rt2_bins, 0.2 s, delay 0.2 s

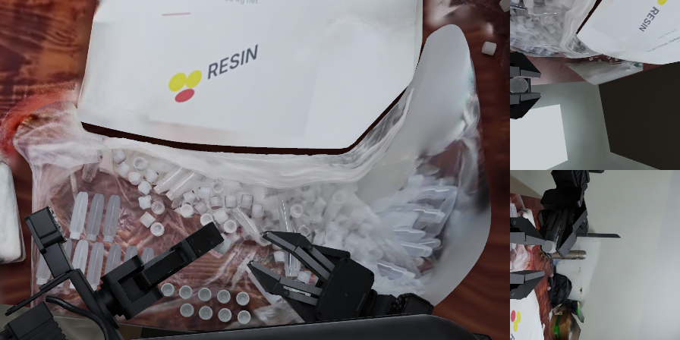R 239 -15 192, 53 83 17, 84 -54 0, 32. L 261 55 204, 50 -86 -9, -12 -17 98, 18. Camera 151 6 915, 26 -2 -97, -7 -100 0

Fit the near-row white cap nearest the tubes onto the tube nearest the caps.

0 129 127 128 128 128 128 183 128 128 128 129 128 128 246
